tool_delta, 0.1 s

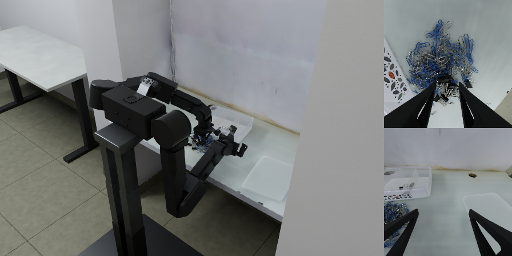R 228 1094 1461, 61 36 71, 76 -1 -65, 99. L 62 1174 1601, 0 100 0, -61 0 -79, 46. Camera 1214, 0 56 83, 100 0 0

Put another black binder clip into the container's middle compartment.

R500500500500500500499 L499494504507500497502
